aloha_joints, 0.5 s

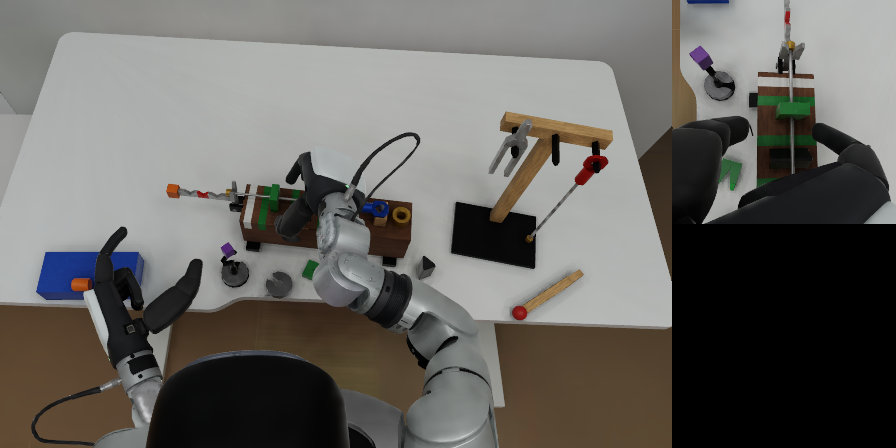R joints -40 -15 46 -14 -24 82 20, 393 1 143, 21 50 -84, 98 -16 15, 52, tips -9 75 196, -13 146 199, -17 98 120, -37 101 116, -58 102 120. L joints 33 13 -1 -5 2 -21 26, 309 198 136, 92 -39 0, 39 91 15, 102, tips -6 42 204, -4 162 209, 5 92 125, 26 97 121, 46 101 126. Camera -22 -13 868, 45 -7 -89, -5 -100 5
[0.572, 0.235, -0.017, -0.093, 0.042, -0.362, 0.446, 1.00, -0.006, 0.042, 0.204, -0.004, 0.162, 0.209, 0.005, 0.092, 0.125, 0.026, 0.097, 0.121, 0.046, 0.101, 0.126, -0.697, -0.259, 0.795, -0.251, -0.427, 1.425, 0.340, 0.53, -0.009, 0.075, 0.196, -0.013, 0.146, 0.199, -0.017, 0.098, 0.120, -0.037, 0.101, 0.116, -0.058, 0.102, 0.120]

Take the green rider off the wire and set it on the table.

[0.572, 0.235, -0.017, -0.093, 0.042, -0.362, 0.446, 1.00, -0.006, 0.042, 0.204, -0.004, 0.162, 0.209, 0.005, 0.092, 0.125, 0.026, 0.097, 0.121, 0.046, 0.101, 0.126, -0.768, -0.236, 0.809, -0.181, -0.418, 1.434, 0.355, 0.51, -0.009, 0.074, 0.196, -0.013, 0.146, 0.199, -0.017, 0.098, 0.120, -0.037, 0.101, 0.116, -0.058, 0.102, 0.120]
